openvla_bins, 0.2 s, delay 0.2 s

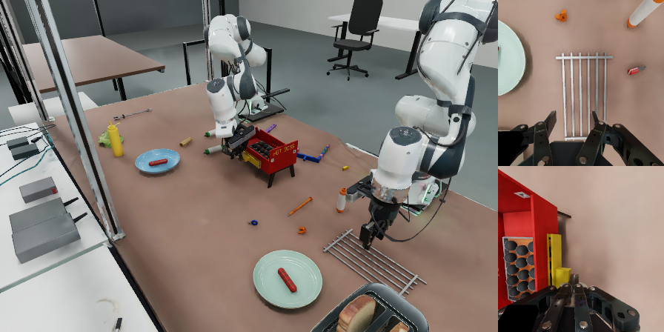R -39 -34 1342, 22 72 66, -77 54 -33, 1. L 364 220 922, 0 84 55, 77 -35 54, 60. Camera 806, 0 -84 -55

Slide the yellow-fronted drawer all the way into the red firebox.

129 128 129 128 128 128 0 128 128 128 128 128 128 182
